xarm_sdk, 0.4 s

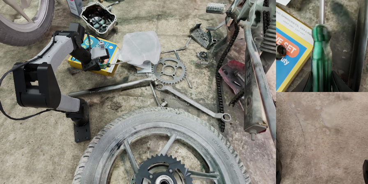R 273 -449 309, 49 -2 -87, -2 -100 1, 98. L 125 609 123, 39 16 -91, 9 -99 -13, 24. Camera 184 6 779, 12 53 -84, 97 -24 -1
right.set_servo_cartesian([273.2, -449.4, 308.5, 179.5, -29.7, -1.2])
right.set_gripper_position(849)
left.set_servo_cartesian([125.0, 609.1, 123.1, -171.5, -23.6, 2.0])
left.set_gripper_position(205)

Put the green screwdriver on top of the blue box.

right.set_servo_cartesian([273.3, -449.4, 308.8, 179.5, -29.7, -1.2])
right.set_gripper_position(850)
left.set_servo_cartesian([132.5, 643.3, 150.4, -169.4, -25.0, 25.0])
left.set_gripper_position(0)
